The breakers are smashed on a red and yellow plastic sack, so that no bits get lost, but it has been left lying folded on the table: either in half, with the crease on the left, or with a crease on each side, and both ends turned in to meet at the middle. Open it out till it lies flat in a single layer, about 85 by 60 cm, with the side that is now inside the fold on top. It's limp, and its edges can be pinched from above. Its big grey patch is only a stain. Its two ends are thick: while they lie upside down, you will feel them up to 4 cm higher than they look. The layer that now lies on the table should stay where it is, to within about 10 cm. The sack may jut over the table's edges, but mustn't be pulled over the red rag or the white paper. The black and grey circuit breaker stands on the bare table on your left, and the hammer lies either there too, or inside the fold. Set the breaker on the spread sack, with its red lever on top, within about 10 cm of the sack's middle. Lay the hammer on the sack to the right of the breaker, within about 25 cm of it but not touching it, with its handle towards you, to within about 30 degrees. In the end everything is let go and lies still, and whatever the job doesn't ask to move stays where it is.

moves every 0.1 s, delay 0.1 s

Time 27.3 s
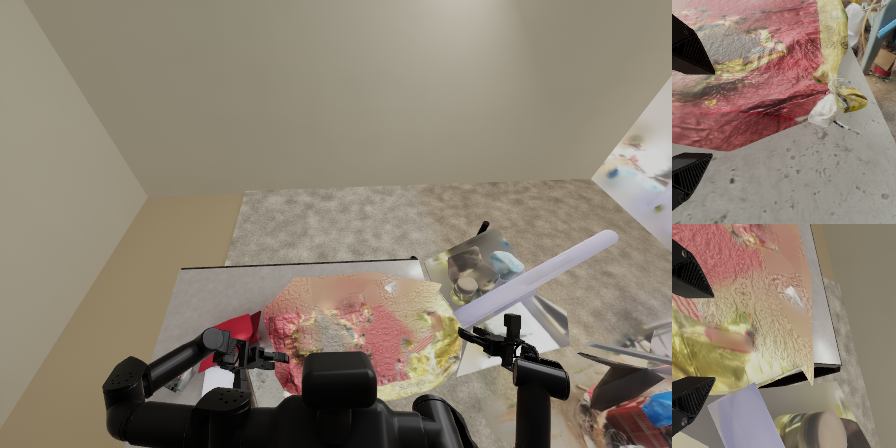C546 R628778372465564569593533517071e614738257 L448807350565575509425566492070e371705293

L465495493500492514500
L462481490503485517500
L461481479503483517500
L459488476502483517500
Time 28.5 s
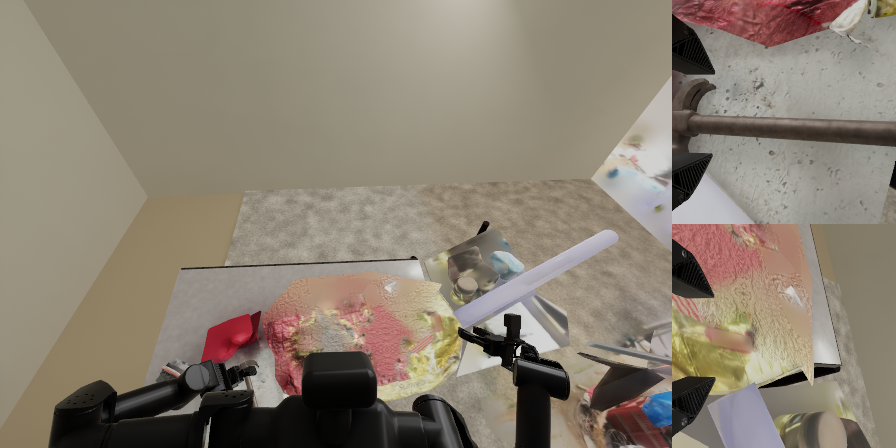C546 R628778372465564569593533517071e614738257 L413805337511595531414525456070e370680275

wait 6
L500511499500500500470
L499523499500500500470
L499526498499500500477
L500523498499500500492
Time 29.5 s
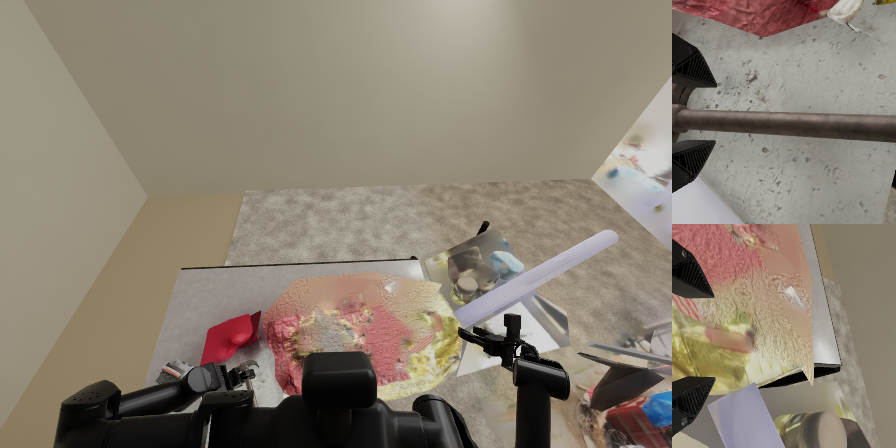C546 R628778372465564569593533517071e614738257 L413811337511595530414524456045e369683276

L500518499
L500516499
L500509500
L500500500
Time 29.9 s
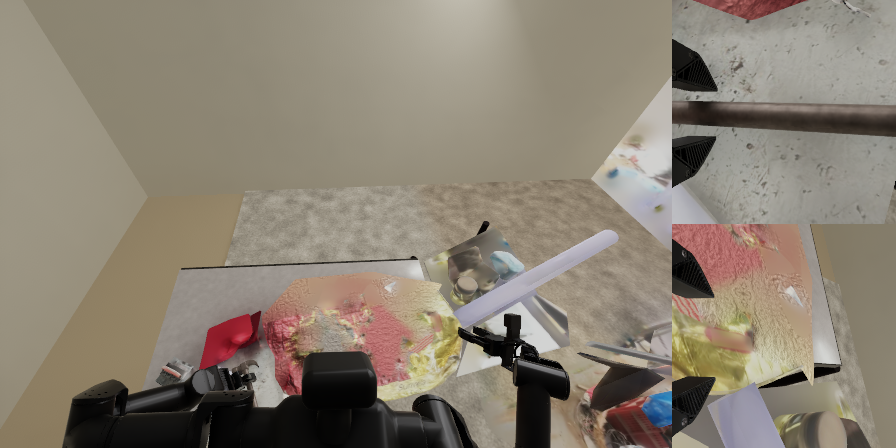C546 R628778372465564569593533517071e614738257 L413817336511595530414524456041e369688279

L500500500
L499496501
L499496501
L499497502
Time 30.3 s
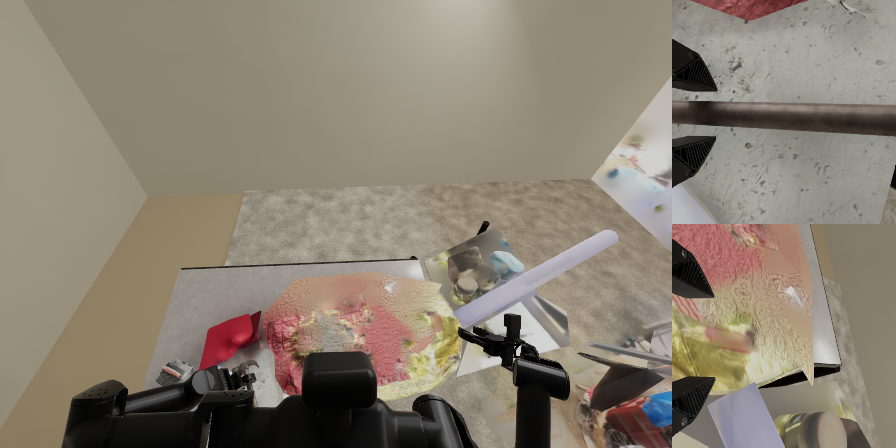C546 R628778372465564569593533517071e614738257 L414816336511595529414524455041e369687279

L500499503
L500499503
L499499504
L498500505502499500500
L498501505
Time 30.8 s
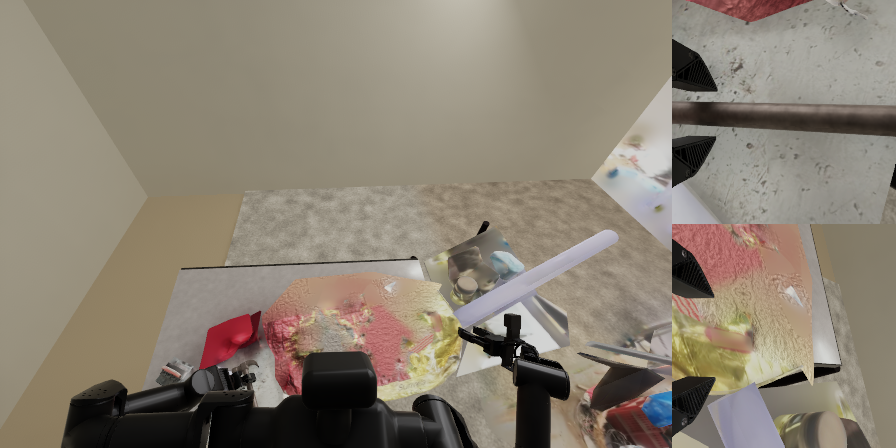C546 R628778372465564569593533517071e614738257 L413816336511595530414524455041e369687279

L499502502
hold
hold
hold
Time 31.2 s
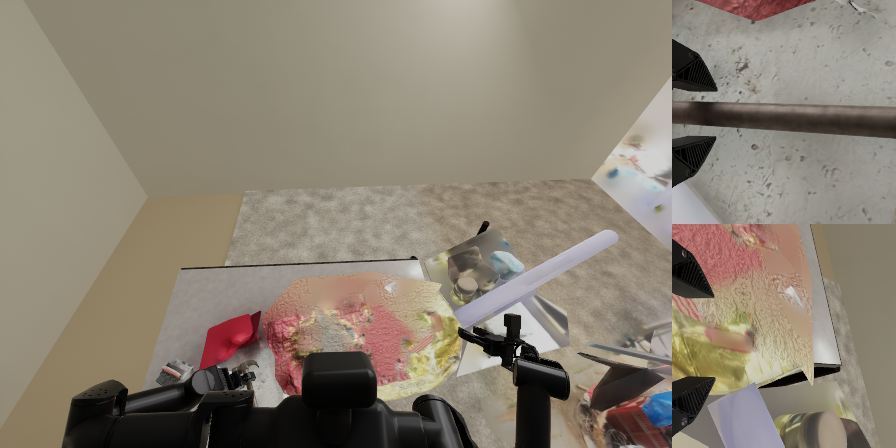C546 R628778372465564569593533517071e614738257 L413816337511594531414525455041e369688279

hold
L500500501500500500460
L500500500500500500460
L500500501500500500470
L500500500500500500479
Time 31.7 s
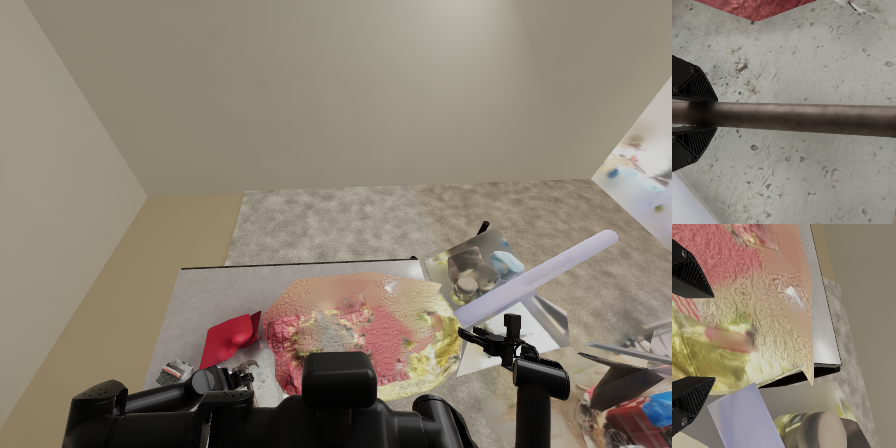C546 R628778372465564569593533517071e614738257 L413816337511594531414525455022e369687278

L500500500500500500479
L500500500500500500479
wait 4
L500483501
L500467502
L504447506502503500490
L506437507502505499490
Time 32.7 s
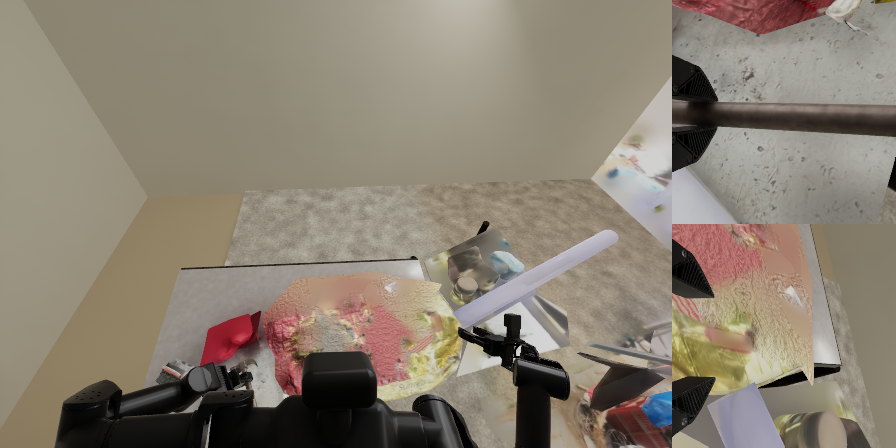C546 R628778372465564569593533517071e614738257 L414808336512595530414524455022e369682276

L522438512502507499490
L535443518503508499490
L557465521503509498490e496510516
L566486524503508498490e490537536
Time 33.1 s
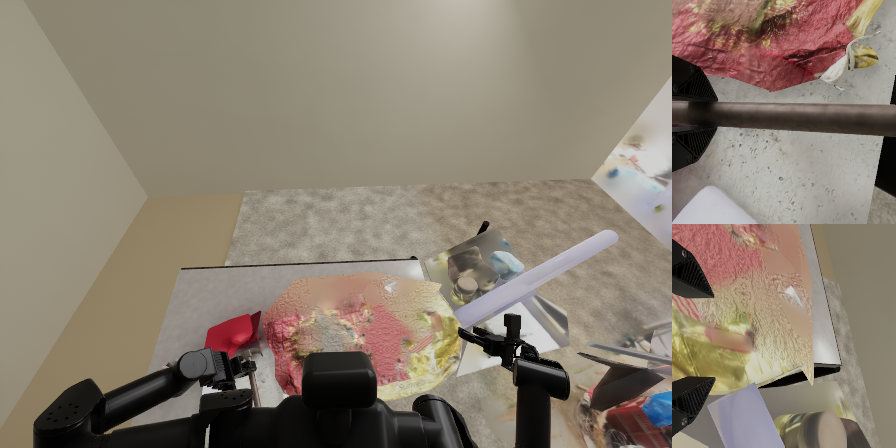C546 R628778372465564569593533517071e614738257 L424787341515594529411526463022e372674272

L577499519501508496490
L580500517500509496490
L581499519501509495490
L580498521501508495490
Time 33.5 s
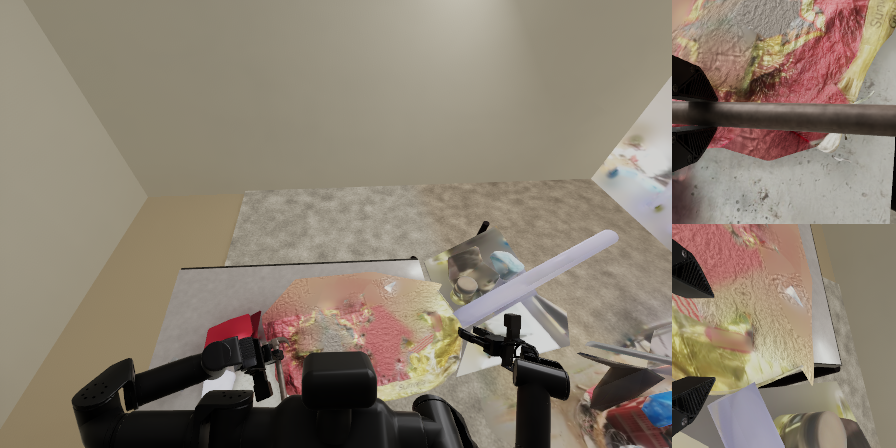C546 R628778372465564569593533517071e614738257 L450786349518594528408526472022e370696288

L579498522501508495490
L581496523502508495490
L580497521501508496490e557566546
L579497520501508496490e563555542
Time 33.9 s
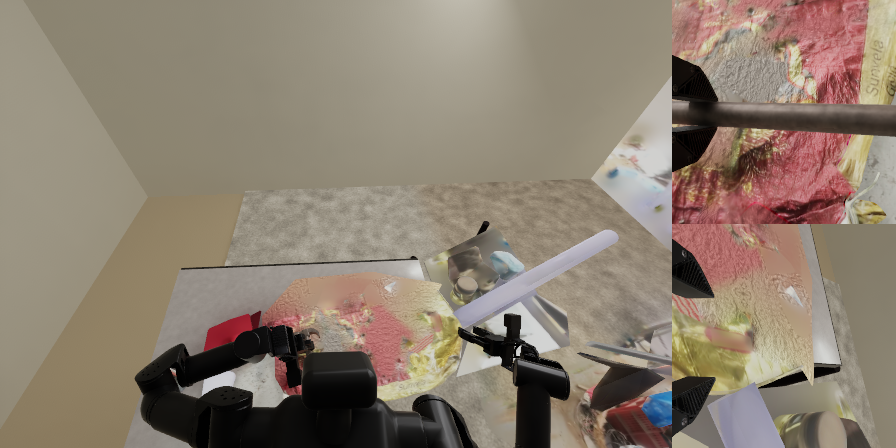C546 R628778372465564569593533517071e614738257 L478787358524593527406529481022e384725308

L579497521501507495490
L578497520501507496490
L576496521501507497490
L576495521501508497490
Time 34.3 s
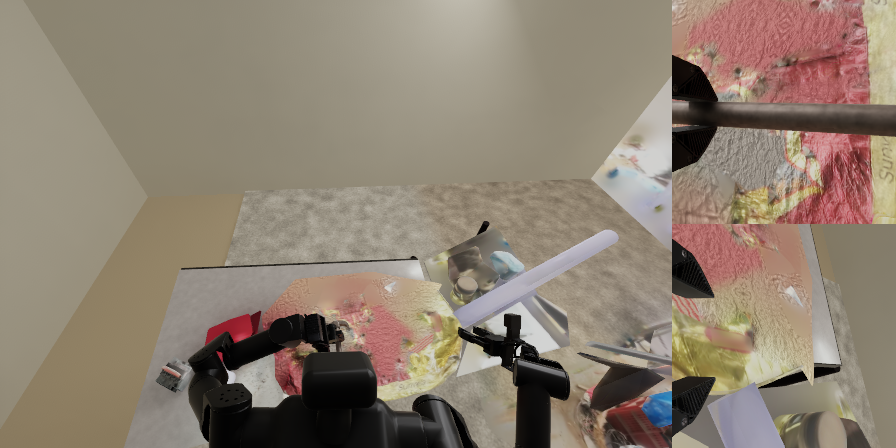C546 R628778372465564569593533517071e614738257 L507787367530592524406533490022e408740324

L574503521501508497490
L572511521502508497490
L564526518501507498490
L558536515501507498490
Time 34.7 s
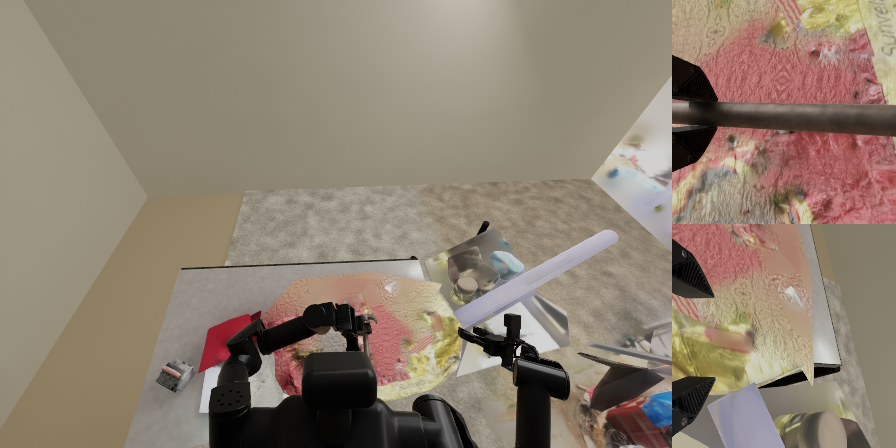C546 R628778372465564569593533517071e614738257 L535792376535591521407536500022e432740335

L544537512501506499490
L536533509500505499490
L523523506500503500490
L513515503
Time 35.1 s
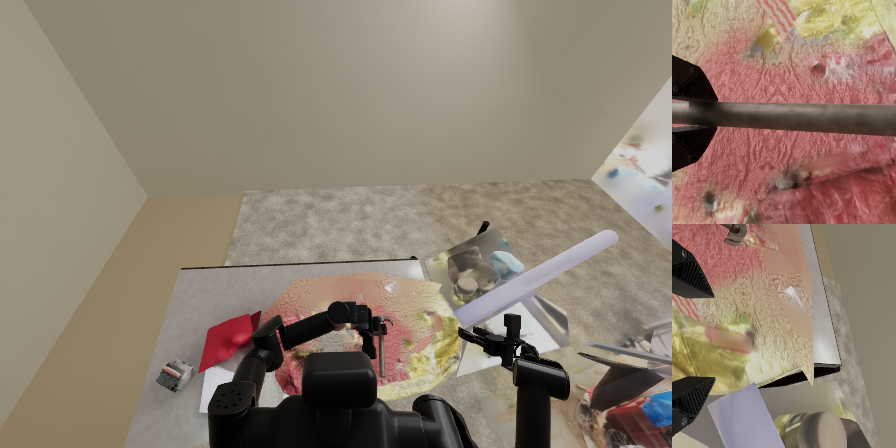C546 R628778372465564569593533517071e614738257 L551807381538590519408538507022e448739338

L507511501
L504511500
L502506499
L502501498
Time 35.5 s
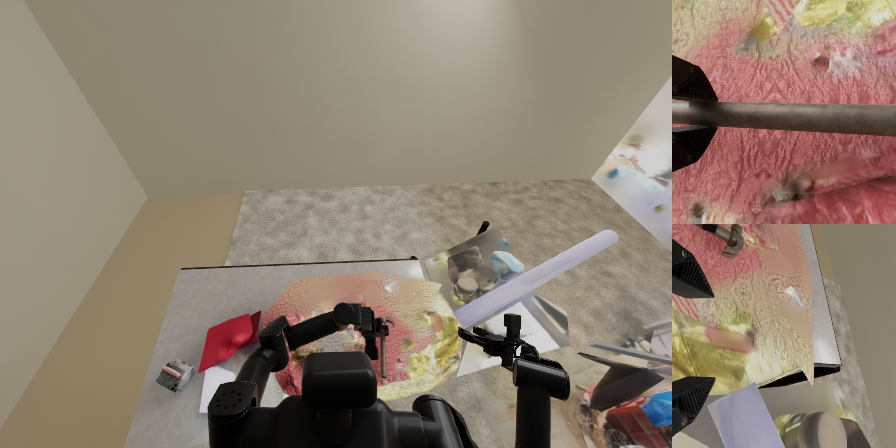C546 R628778372465564569593533517071e614738257 L553812382538591519407537508022e452739338

L503498499
L503498499
L503498499
L502499499
L502499499
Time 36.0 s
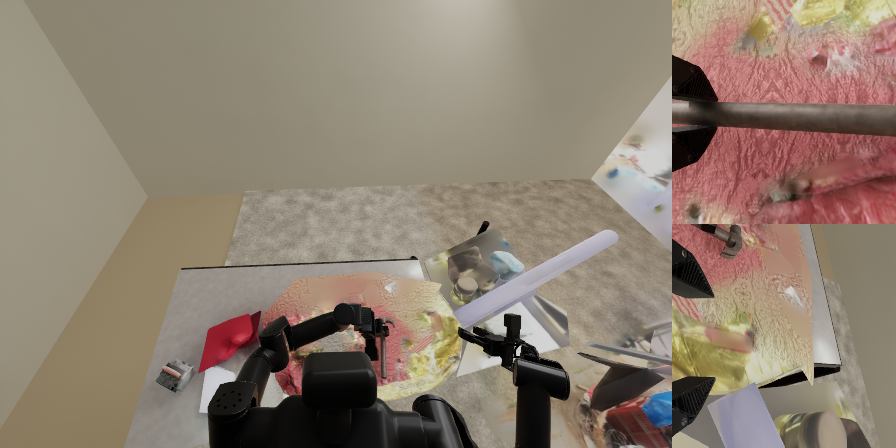C546 R628778372465564569593533517071e614738257 L553813382538591519407537508022e453739338

hold
hold
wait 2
L500500500500500499529
L500500500500500499529
